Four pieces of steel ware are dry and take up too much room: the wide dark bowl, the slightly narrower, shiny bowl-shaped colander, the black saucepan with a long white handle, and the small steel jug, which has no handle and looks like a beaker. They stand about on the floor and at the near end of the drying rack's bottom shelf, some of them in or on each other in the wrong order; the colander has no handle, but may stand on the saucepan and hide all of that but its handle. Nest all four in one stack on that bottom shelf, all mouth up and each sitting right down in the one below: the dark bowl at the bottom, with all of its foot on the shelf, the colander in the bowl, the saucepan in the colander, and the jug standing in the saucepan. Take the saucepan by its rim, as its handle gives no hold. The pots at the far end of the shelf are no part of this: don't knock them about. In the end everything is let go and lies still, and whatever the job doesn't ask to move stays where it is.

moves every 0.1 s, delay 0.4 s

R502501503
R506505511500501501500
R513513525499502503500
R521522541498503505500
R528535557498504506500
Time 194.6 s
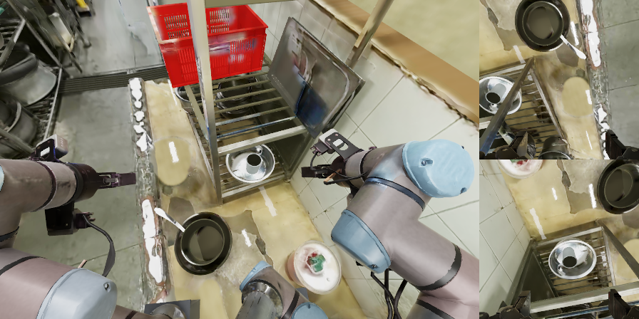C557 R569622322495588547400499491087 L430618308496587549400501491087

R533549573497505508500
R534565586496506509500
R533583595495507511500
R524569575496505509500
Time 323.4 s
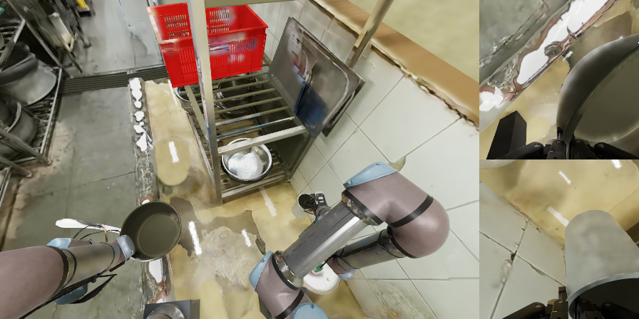C557 R622756343517584552407496537008 L399747274539592505536480591004

R498493497
R499497499
hold
hold
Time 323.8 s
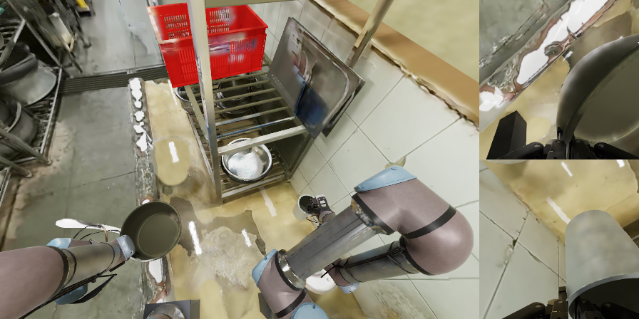C557 R619746338515580558404498527008 L399747274539592505536480591004

hold
hold
L502499502
L507496509
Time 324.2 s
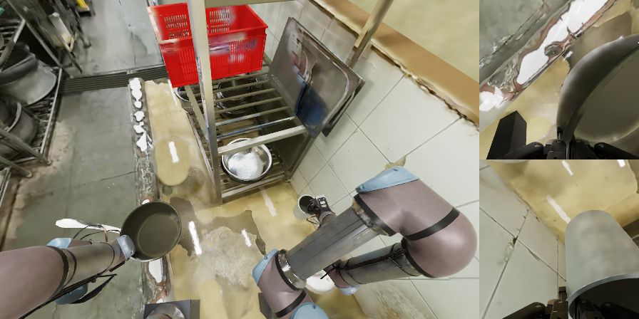C557 R619745338515580559403498526008 L399747274539592505536480591004

L517491519499501501496
L530485531498502501496
L545479541498502501496
L561473549497503501496
L577468553497504501496
L592464554497504500496
L607460550496505500496
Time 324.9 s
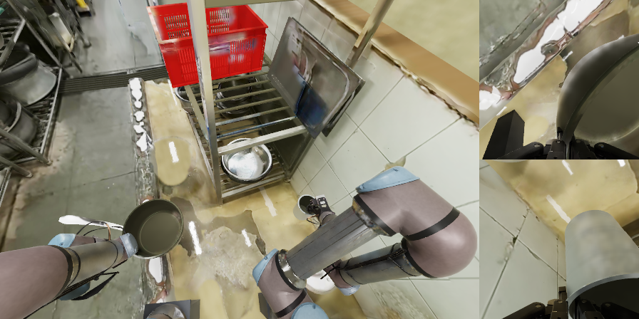C557 R619745338515580559403498526008 L402745278538592504537481591004

L620457543496505500496
L595466529497504500496
L602465520497504499496
L608464510496505499496
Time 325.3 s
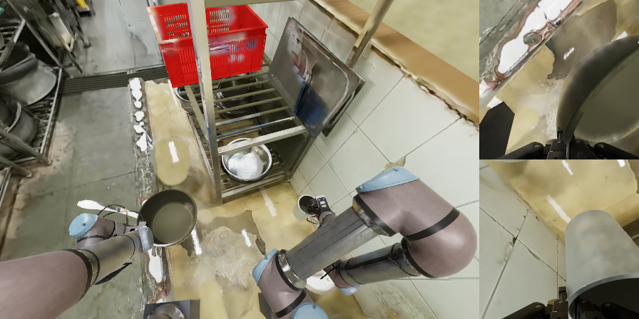C557 R619745338515580559403498526008 L419738291538593500540483590004

L619461500496505498496
L596469497496504499496
L598468487496504498496
L597467478496504498496
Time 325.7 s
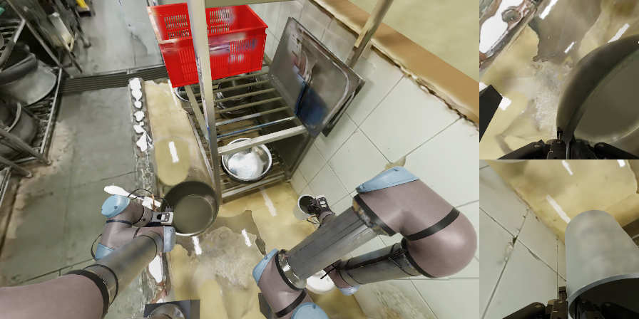C557 R618745338515580559403498526008 L447728300538592496543486589004

L601466469495505498496
L599465462495505498496
L591468457494505499496
L577472457495504499496
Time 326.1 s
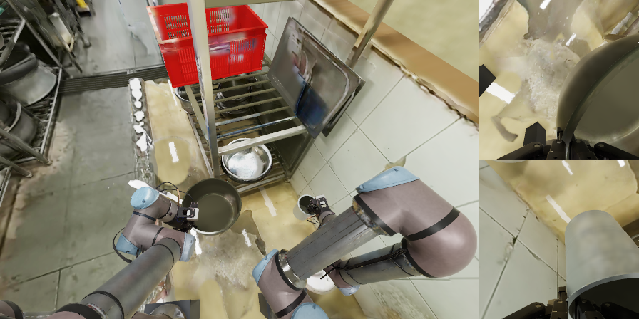C557 R619745338515580559403498526008 L469721300539592492546489588004

L561477462495504499496
L543483470497503499496
L527489480
L515494488
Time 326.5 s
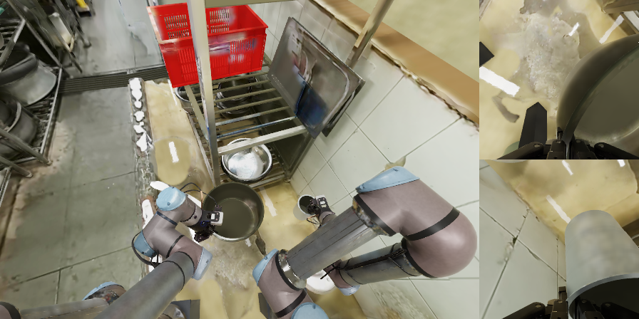C557 R619745338515580559403498526008 L495712292540591485550492586004

L508497494
L504498497
L502499499
hold
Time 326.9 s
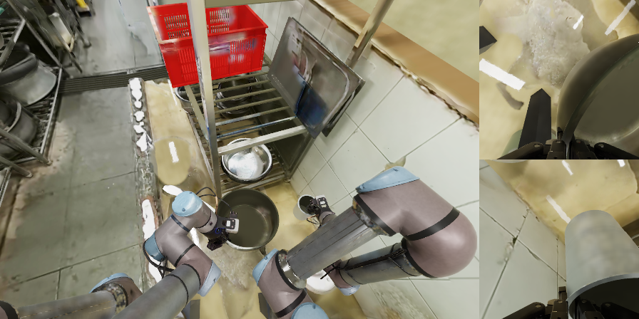C557 R619745338515580559403498526008 L505708285540590482552494585004

hold
hold
L502499503500499500496
L506499511500497502496
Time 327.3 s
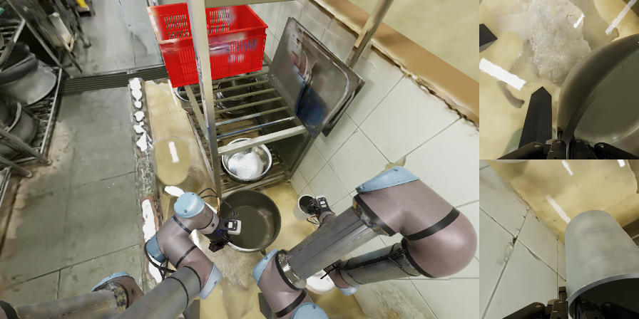C557 R619745338515580559403498526008 L506708284540590482552494585004

L512500525501493504496
L519501542501488506496
L526503559502483508496
L534505576503478510496
L541509591504473511496
L547513604505469512496
L552518616506465512496
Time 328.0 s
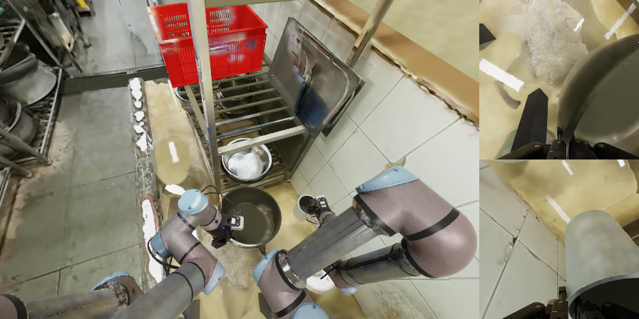C557 R619745338515580559403498526008 L509708291538591485546495588004

L541516592505472509496
L544521597506469508496
L546527603507467507496
L551534615509462507496
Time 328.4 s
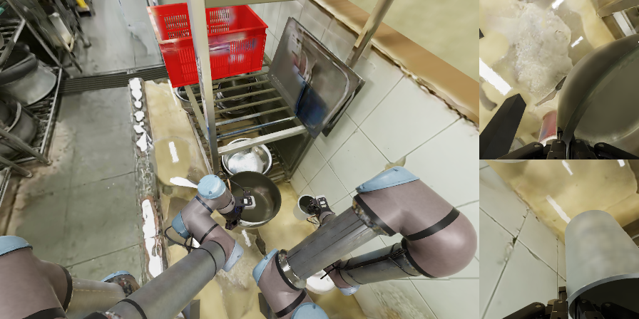C557 R619745338515580559403498526008 L517709310532594494529496596004

L541529593507469505496
L543534597509466505496
L543540599510464503496
L546547606512460503496
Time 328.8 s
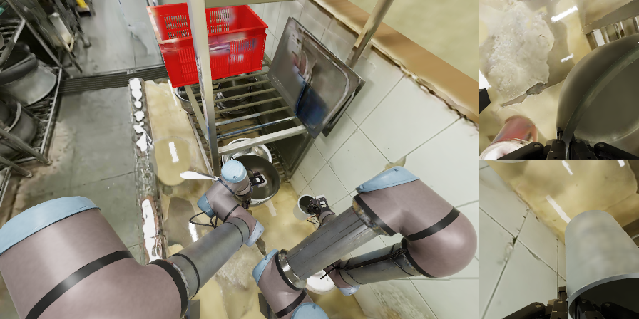C557 R619745338515580559403498526008 L529715338524597508499492600004

L546554609514458501496
L544558606515458500496
L539560598515459498496
L534559588515461497496
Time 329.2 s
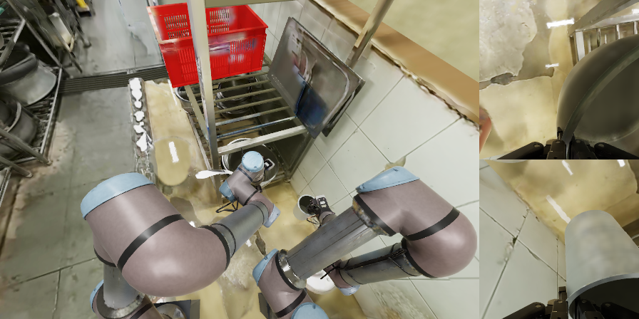C557 R619745338515580559403498526008 L540724362516597521471484594004

L528556577515465496496
L523551565514469496496
L518545554512474496496
L513537541510479496496
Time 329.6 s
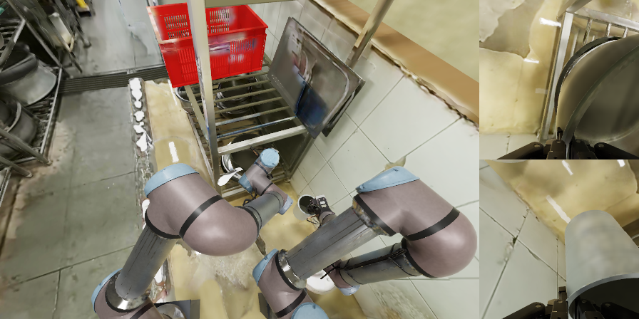C557 R619745338515580559403498526008 L549736384507594534444475579004

L508527529507485497496
L505518518505490498496
L502510511503494499496
L501505506502497500496
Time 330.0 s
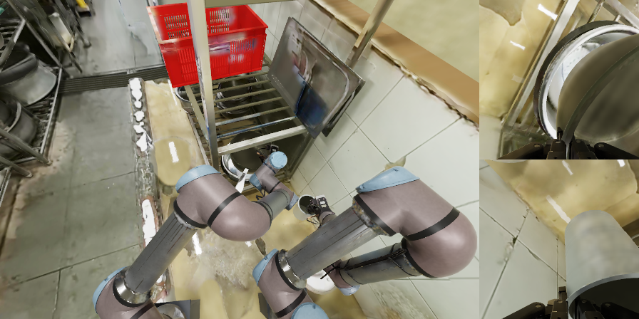C557 R619745338515580559403498526008 L555748401499589546424469558004

L500503503
L500502502
hold
hold
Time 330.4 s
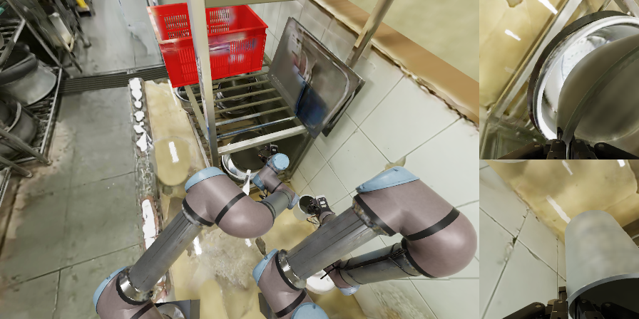C557 R619745338515580559403498526008 L556753406496587550418469548004

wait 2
L498506501
L498512502499500500496
L497517503
L497519503499501499496
L495521505498501499496
L495521506497501499496
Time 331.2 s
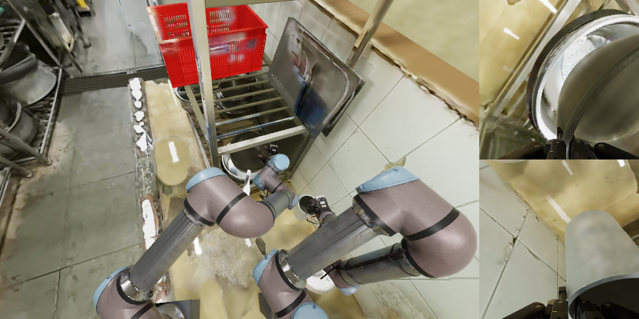C557 R619745338515580559403498526008 L556754407495586550418468548004

L495522507497501498496
L495521507497501498496
L495521508496501498496
L494521509496501498496
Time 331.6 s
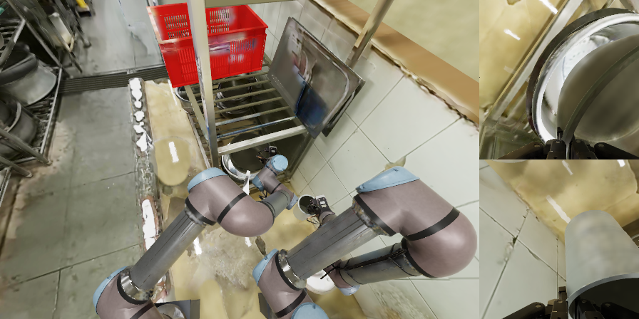C557 R619745338515580559403498526008 L556758408496587549418469548004

L494521510496501499496
L494520509496501499496
L494521509496501499496
L495521509496500499496
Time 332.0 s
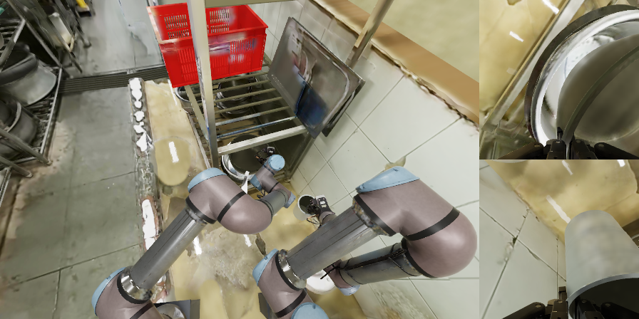C557 R619745338515580559403498526008 L555764410498588547418472550004

L495522510496500498496
L495520509496500498496
L495521509496500499496
L495521508497500499496
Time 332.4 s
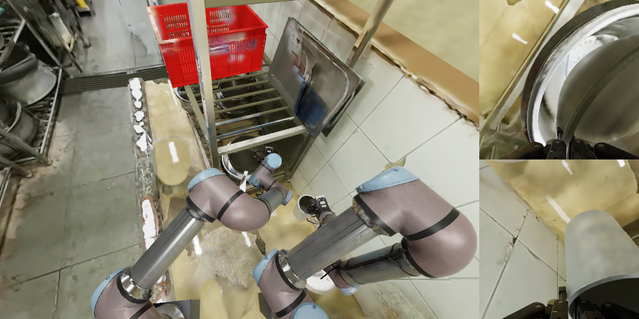C557 R619745338515580559403498526008 L553769412499590544418474551004

L496522507497500499496
L496521507497500499496
L497522505
L497523504
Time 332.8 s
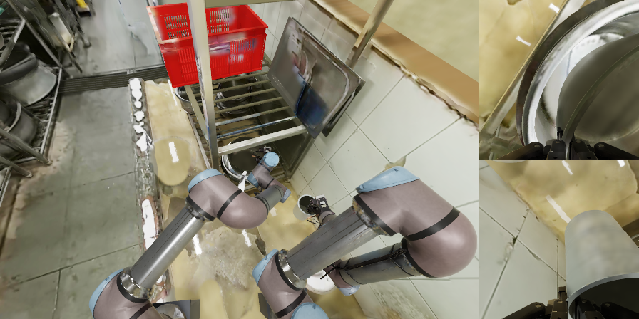C557 R619745338515580559403498526008 L553773414500591542418476552004

L498524503
L498523502
L498519501
L499515501
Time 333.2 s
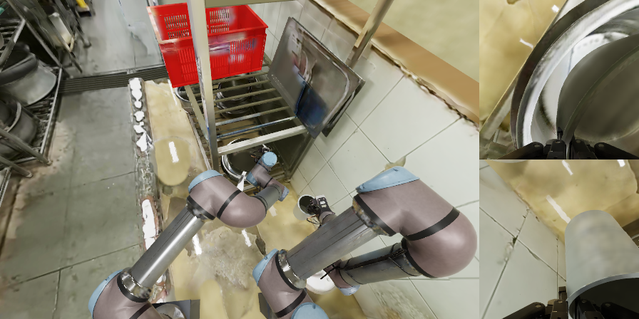C557 R619745338515580559403498526008 L552778415501592540418478552004

L499511500
L499508500
L499506500
L499505500
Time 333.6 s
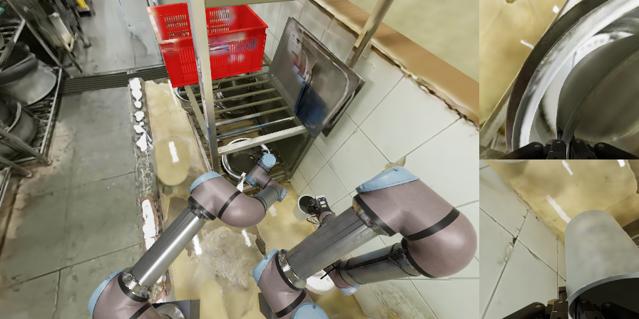C557 R619745338515580559403498526008 L552784416501592539418479553004

L499504500499500500515
L499504500499500500515
L499503500499500500515
L498502499499500500515
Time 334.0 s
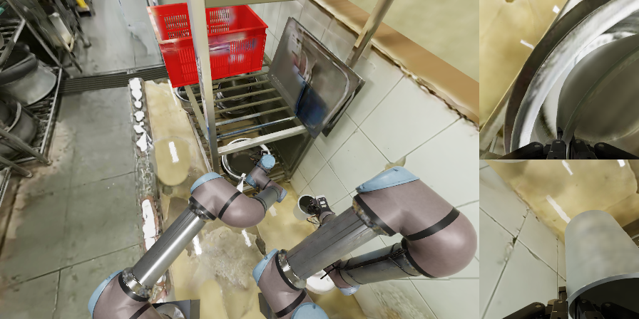C557 R619745338515580559403498526008 L552786416501592539418479553004

L498497497499500500506
L498491494
L498485492
L499479491
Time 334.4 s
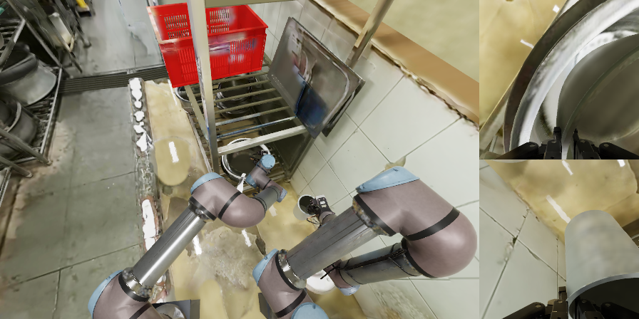C557 R619745338515580559403498526008 L552786416501592539418479553019

L500477490
L500476490
L500476490500500500540
L500475490500500500540
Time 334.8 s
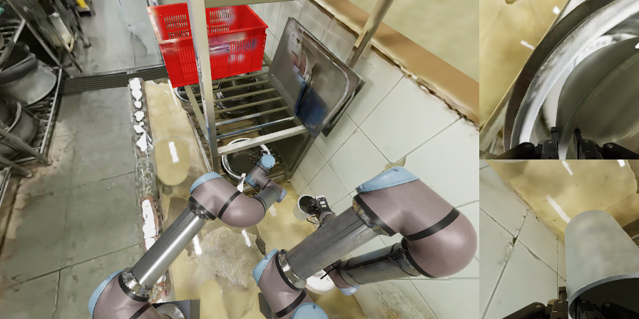C557 R619745338515580559403498526008 L551785415501592539418479553019

L500476490500500500540
L500481492500500500540
L500487494500500500531
L500492496500500499515
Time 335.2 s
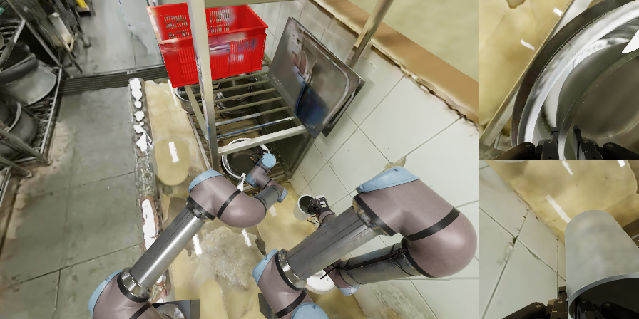C557 R619745338515580559403498526008 L551779413501592539418479553019

L500495497
L500497498
L500498499
L500498499
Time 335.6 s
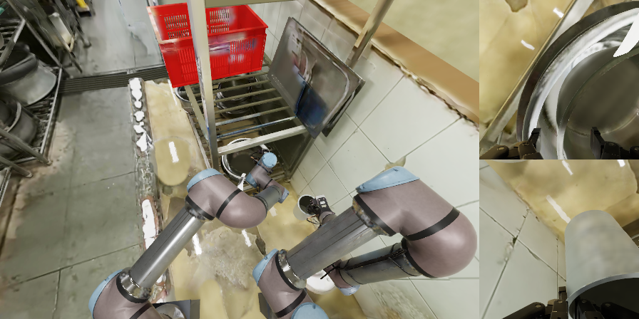C557 R619745338515580559403498526008 L551775411501592539418479553059

hold
hold
hold
hold
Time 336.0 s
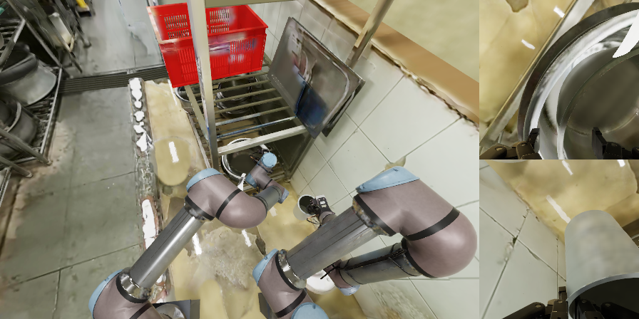C557 R619745338515580559403498526008 L551774411502592539418479553062

L500496498
L498489493498498499500
L495478484497495498500
L492465473494492497500
L487451460492488495500
L481438445490485494500
L474428430488481493500
L465421415487478492500
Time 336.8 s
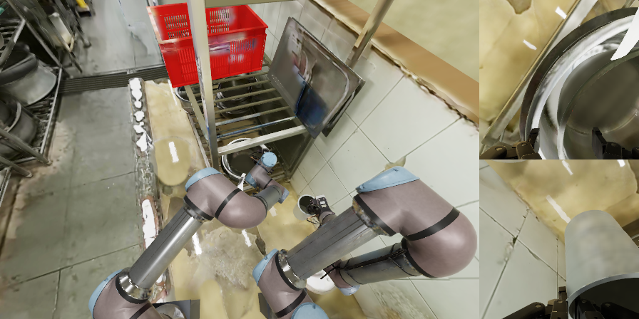C557 R619745338515580559403498526008 L550771409502593538416481551062

L455417400485476492500
L462437419489481494500
L455438409488479495500
L446440397487477495500
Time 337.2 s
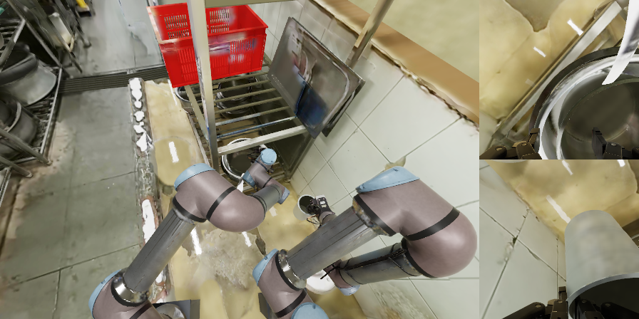C557 R619745338515580559403498526008 L547758397502595531410488542062

L456454416489482496500
L445453401488479497500
L436456389486477497500
L448466410489481498500
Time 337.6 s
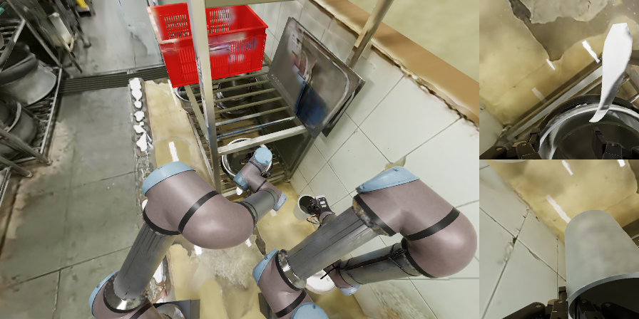C557 R619745338515580559403498526008 L537740376503598521403498526062

L439468397488479498500
L432474389487477499500
L445481410490482499500
L438485402489480500500
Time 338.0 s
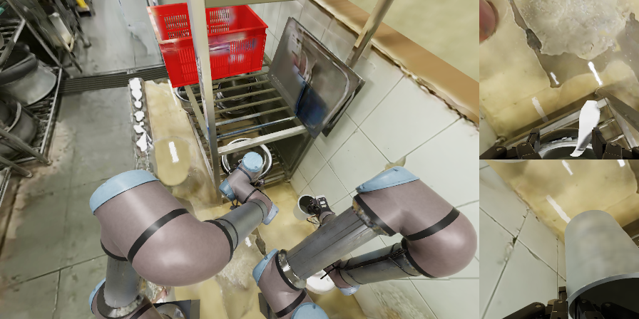C557 R619745338515580559403498526008 L523727349504599511400503506062

L435490398488480501500
L431495393488478501500
L431500395488479502500
L437504405489481502500
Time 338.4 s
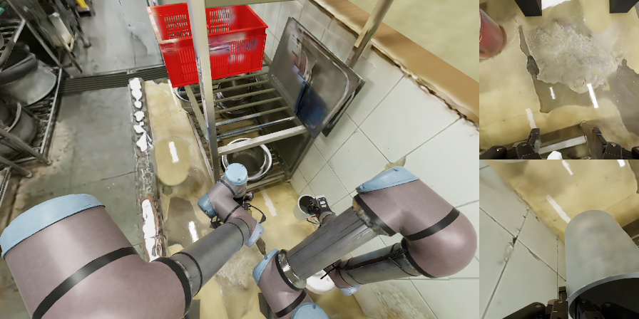C557 R619745338515580559403498526008 L511721328504600503401505490062

L447506421491484502500
L461506442493488501500
L475505462496492501500
L485503478497496501500
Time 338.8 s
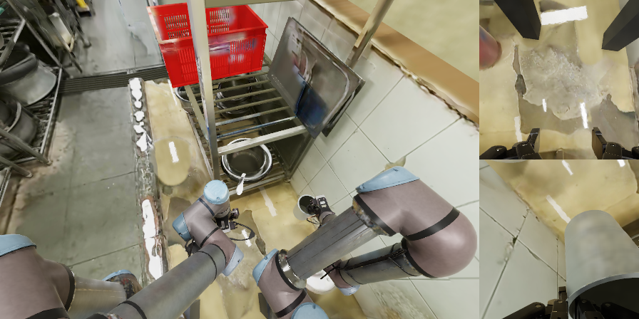C557 R619745338515580559403498526008 L493719300504600493404502471062

L492502489
L496501495
L498501497
hold
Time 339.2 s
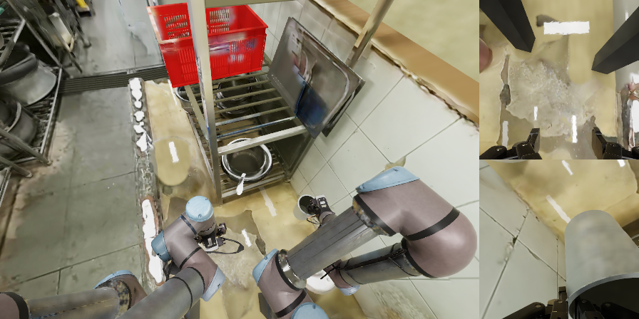C557 R619745338515580559403498526008 L485720287504599489407500463062

hold
hold
hold
R499501506
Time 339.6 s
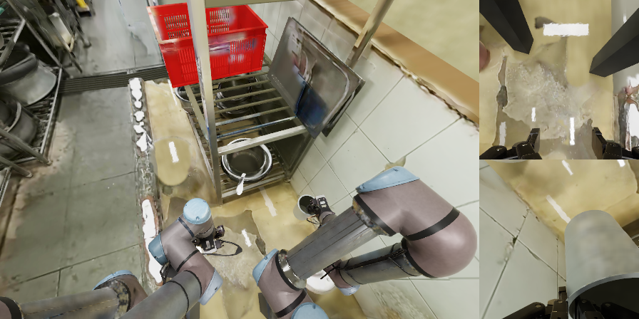C557 R619745338515580559403498526008 L484720285504599488408499462062

R495503522501498500492
R488506547501496500492
R476508577502493501492
R458508607504491501492
R436505632505489501492
R443502609505491501492
R422497619506490502492
R438496586504493502492
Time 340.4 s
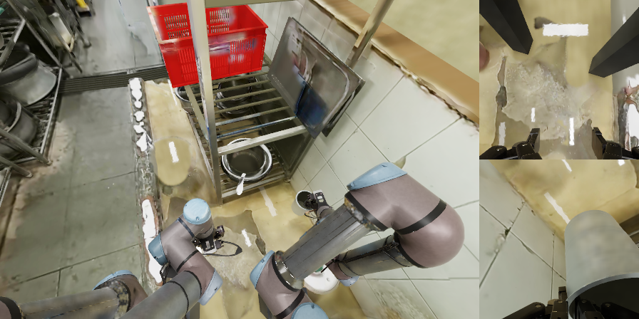C557 R615746350512579560402498522008 L484720285504599487408499462062

R416492597505492503492
R397487602506491503492
R413489582505493503492
R401485581505493503492
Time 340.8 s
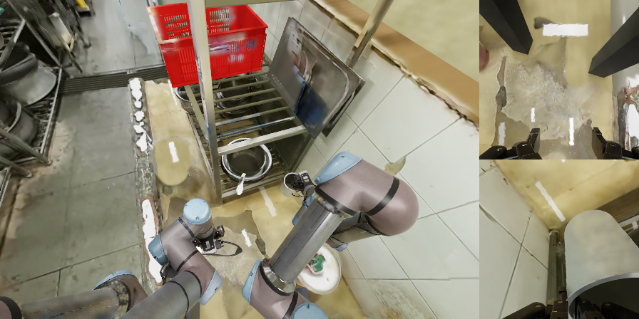C557 R599746379506576565401496514008 L484720285504599487408498462062

R403485569505493504492
R416486556504494503492
R438490538503496503492
R461495522501498502492
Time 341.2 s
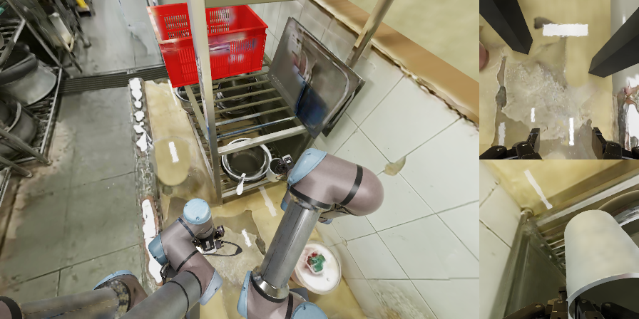C557 R578743400500573568400494507008 L484720285504599487408498462062

R479498511
R490500505
R496501502
R498501501
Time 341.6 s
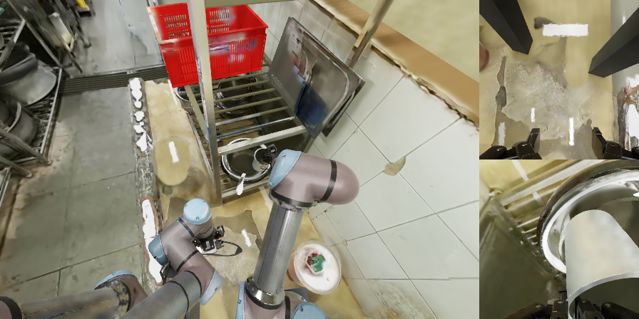C557 R559740413495571571400491502008 L484720285504599487408498462062

hold
hold
hold
hold
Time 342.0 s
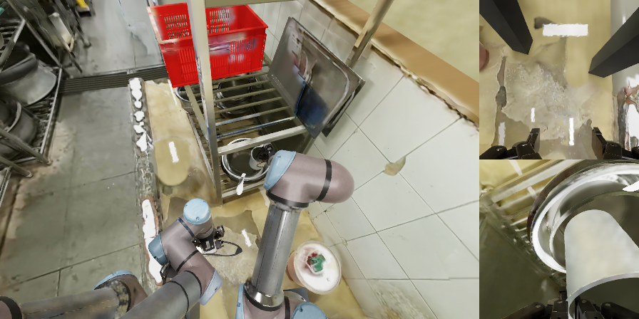C557 R557740414495571570400491502008 L484720285504599487408498462062

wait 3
R492505507500499499492
R475515521
R466520528500499498492
R469518524
R477513517
R487508510
R493504505
R497502502
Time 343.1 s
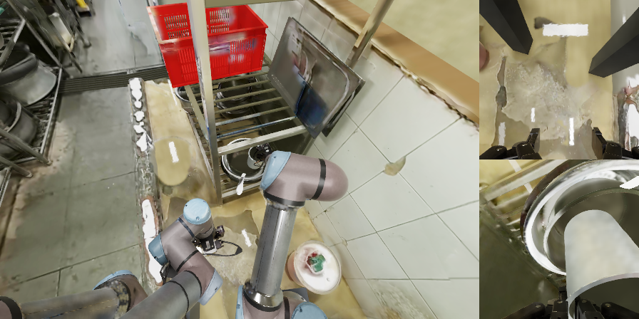C557 R551743418495571570400491502008 L484720285504599487408498462062

hold
hold
hold
hold
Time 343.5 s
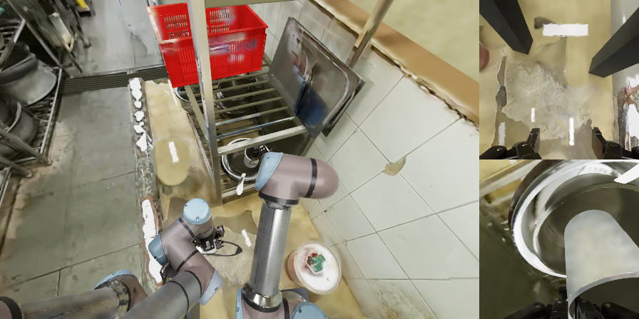C557 R548745421495571570400492501008 L484720285504599487408498462062

R497500506502499500492
R495500512504499501492
R493499517505499502492
R493499518506499502492
R492500519506499503492
R492502520506499503492
R491503521506499503492
